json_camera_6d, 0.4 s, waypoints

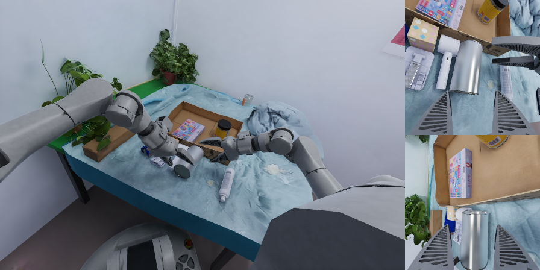R 20 77 773, -75 18 64, 47 82 32, 99. L -88 118 689, 36 57 73, 92 -10 -38, 97. Base. Head -24 41. Camera 632, 20 -76 -61
{"right": {"position": [0.020, 0.077, 0.773], "rotation": [0.467, -0.538, 0.702, 0.470, 0.823, 0.318], "gripper": 0.099}, "left": {"position": [-0.088, 0.118, 0.689], "rotation": [0.141, -0.814, 0.564, 0.921, -0.101, -0.377], "gripper": 0.097}, "base": [0.000, 0.000, 0.000], "head": [-0.420, 0.717]}

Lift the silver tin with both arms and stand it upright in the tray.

{"right": {"position": [0.015, 0.081, 0.778], "rotation": [0.446, -0.527, 0.723, 0.493, 0.819, 0.294], "gripper": 0.099}, "left": {"position": [-0.085, 0.111, 0.696], "rotation": [0.156, -0.808, 0.568, 0.925, -0.082, -0.371], "gripper": 0.096}, "base": [0.000, 0.000, 0.000], "head": [-0.420, 0.716]}
